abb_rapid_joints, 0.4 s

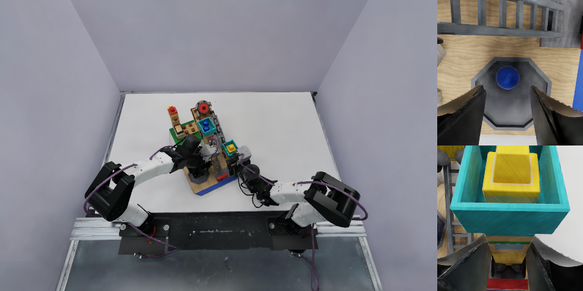R joints 54 81 18 48 27 7, 264 -61 95, 88 44 -21, 45 -89 1, 31. L joints -36 86 47 -16 14 19, 246 77 46, 27 -52 -81, -88 -48 1, 50. Camera -173 14 950, 51 -2 -86, -1 -100 1
T_ROB_R: MoveAbsJ [53.8,80.6,17.6,48.2,26.8,6.8], vmax, fine, tool0;
T_ROB_R: g_MoveTo 31.4;
T_ROB_L: MoveAbsJ [-36.4,86.3,46.6,-16.5,14.5,19.1], vmax, fine, tool0;
T_ROB_L: g_MoveTo 50.0;

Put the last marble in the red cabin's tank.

T_ROB_R: g_MoveTo 17.0;
T_ROB_L: MoveAbsJ [-36.7,88.1,45.2,-12.7,14.3,18.8], vmax, fine, tool0;
T_ROB_L: g_MoveTo 50.1;
